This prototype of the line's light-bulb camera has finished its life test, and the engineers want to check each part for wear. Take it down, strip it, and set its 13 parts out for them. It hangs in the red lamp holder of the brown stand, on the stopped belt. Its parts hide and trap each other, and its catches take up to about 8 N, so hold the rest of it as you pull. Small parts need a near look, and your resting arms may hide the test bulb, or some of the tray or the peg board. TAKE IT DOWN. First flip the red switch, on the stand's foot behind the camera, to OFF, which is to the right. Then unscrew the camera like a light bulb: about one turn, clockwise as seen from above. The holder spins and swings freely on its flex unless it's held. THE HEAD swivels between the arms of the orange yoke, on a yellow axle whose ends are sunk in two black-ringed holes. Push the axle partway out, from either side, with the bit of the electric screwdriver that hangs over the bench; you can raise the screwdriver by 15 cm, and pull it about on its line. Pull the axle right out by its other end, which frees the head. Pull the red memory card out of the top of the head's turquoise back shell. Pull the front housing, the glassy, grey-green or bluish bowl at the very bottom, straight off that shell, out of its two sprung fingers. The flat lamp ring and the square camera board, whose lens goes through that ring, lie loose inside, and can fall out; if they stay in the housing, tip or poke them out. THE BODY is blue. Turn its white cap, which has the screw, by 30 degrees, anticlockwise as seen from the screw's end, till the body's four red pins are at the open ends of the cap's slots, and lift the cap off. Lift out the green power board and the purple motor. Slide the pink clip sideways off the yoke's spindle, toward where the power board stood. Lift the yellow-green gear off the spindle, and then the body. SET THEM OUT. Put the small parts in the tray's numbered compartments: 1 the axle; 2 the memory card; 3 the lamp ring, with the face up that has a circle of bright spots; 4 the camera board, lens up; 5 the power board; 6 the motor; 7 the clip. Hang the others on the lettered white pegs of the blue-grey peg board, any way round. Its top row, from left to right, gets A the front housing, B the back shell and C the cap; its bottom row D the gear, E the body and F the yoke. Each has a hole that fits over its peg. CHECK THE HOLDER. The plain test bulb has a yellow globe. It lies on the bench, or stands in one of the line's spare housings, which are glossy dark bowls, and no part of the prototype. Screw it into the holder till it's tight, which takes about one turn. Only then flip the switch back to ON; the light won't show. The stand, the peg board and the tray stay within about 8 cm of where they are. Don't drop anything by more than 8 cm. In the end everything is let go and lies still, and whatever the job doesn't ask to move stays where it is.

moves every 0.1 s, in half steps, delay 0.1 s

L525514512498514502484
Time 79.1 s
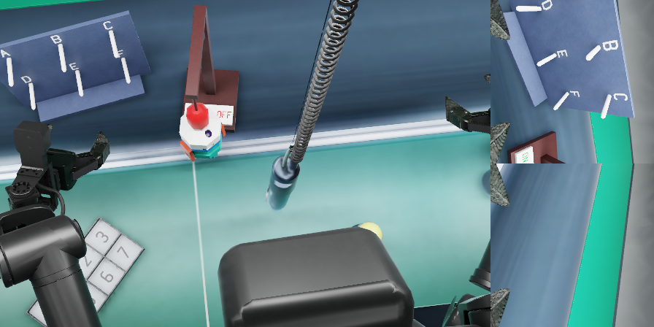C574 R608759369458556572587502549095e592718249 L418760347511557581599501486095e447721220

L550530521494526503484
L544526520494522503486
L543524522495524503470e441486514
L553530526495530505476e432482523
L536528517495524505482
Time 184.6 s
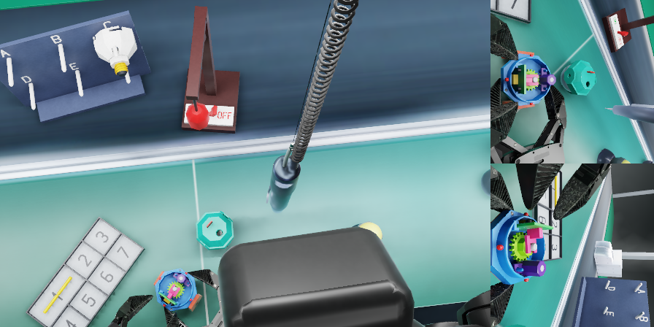C574 R462792270420526554555500583080e578721232 L462781260542565563583500445055e388668211

L504504515502500498478
L501502504500500500478
L501498504500500500483
L501498504500500500493
L501498504502500500494
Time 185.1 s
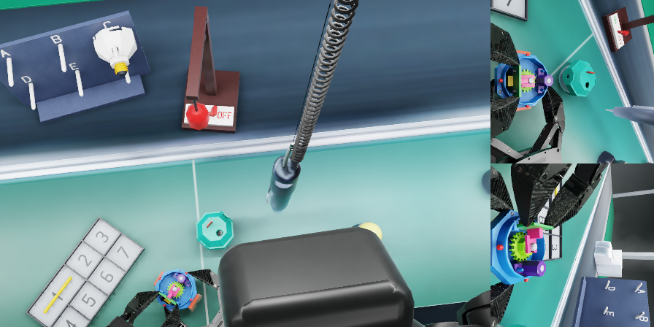C574 R462792270420526554555500583080e578721232 L463782262542565564583500445039e389670210

L501498504502500498494
L501482504500498498504
L501466504
L502458500
L500458498
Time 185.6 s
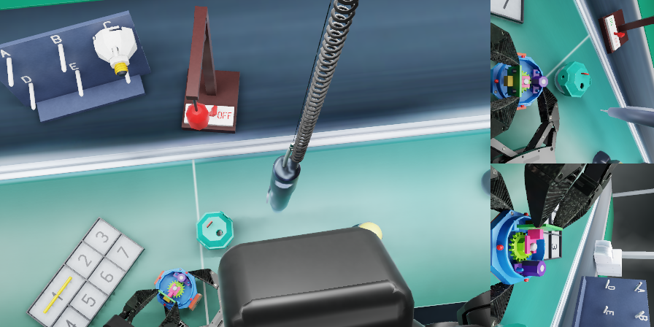C574 R462792270420526554556500583080e578721232 L463778263542564564584500445039e388667212

L501476496
L501494494
L501500496
L501500496
L501502496
L499502496
hold
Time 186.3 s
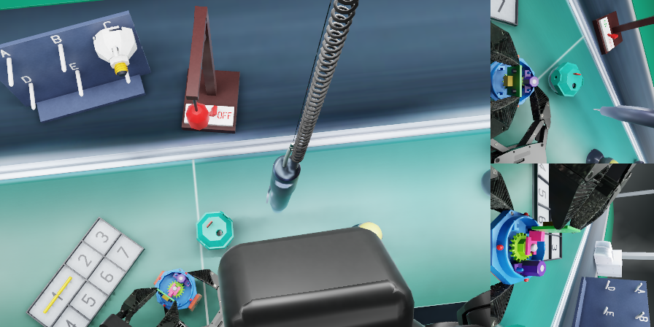C574 R462792270420526553555500583080e578721232 L463774263542564564584499446039e387663214

hold
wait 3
L479508503489506509500
L459516506476512515500
L443514516475512517500
L438516513479508517500
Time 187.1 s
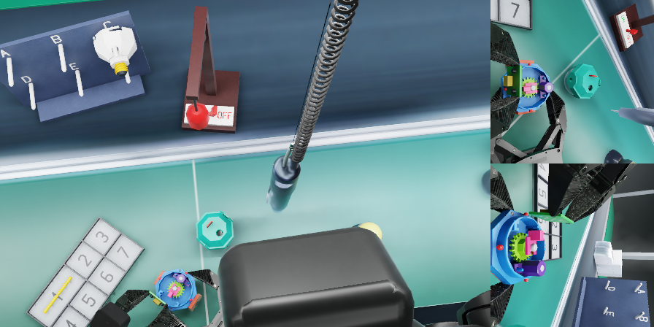C574 R462792270420526553555500583080e578721232 L457777262540574553581498442039e385658217

L452512509486504512500
L453512507486500510500
L441518502484496514500
L435518505486496516500
L437514503484496516500
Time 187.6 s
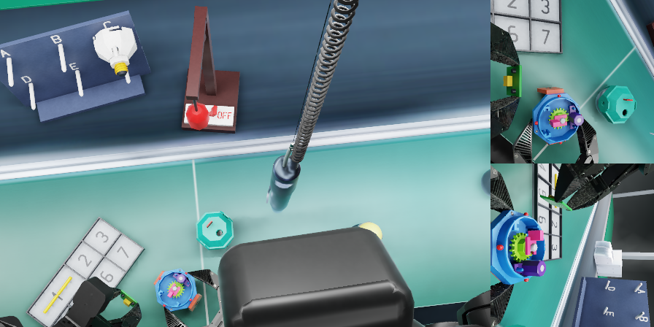C574 R462792270420526553555500583080e578721232 L442782262530587540581498442039e384649222

L430514506480496515500
L444510508484498512500
L443510514484500516500
L442514508477500517500
L459508519486500510500
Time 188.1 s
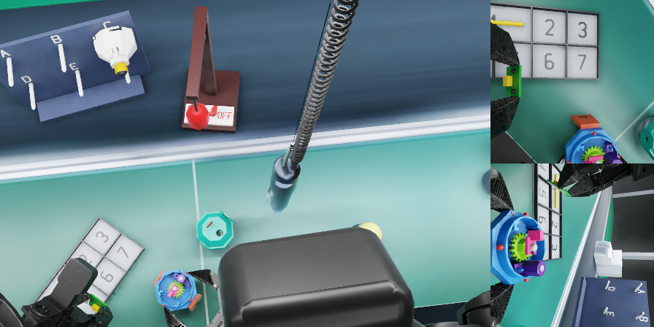C574 R462792270420526553555500583080e578721232 L427787260517596524583499444039e384646224

L475516517488500510500
L479524507484500512500
L488520516489498509500
L490516517491498507500
L498514512
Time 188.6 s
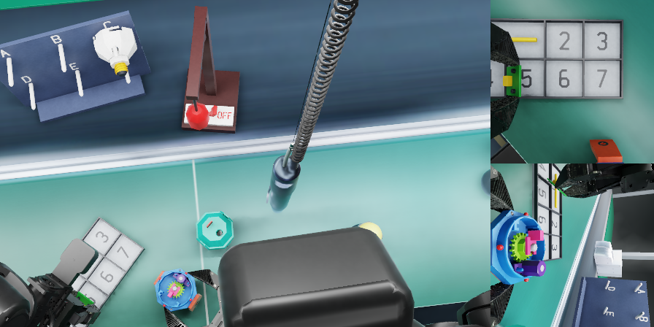C574 R462792270420526553555500583080e578721232 L418792260506600508583500444040e385656222

L502512512
L501514506
L501514504
L502514502
L502512500
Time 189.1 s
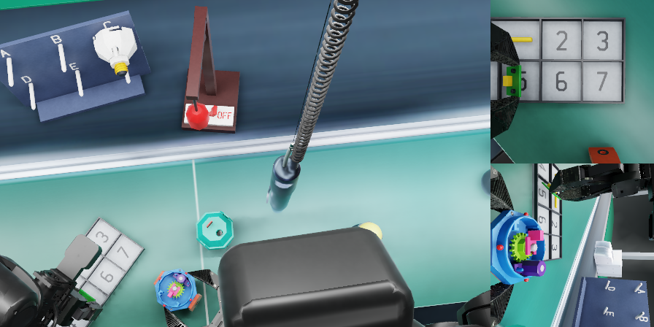C574 R462792270420526553555500583080e578721232 L418796262505600507583500445040e386662221

L502506500500500498514
L502500502500500498514
L500500502500500500511
hold
hold
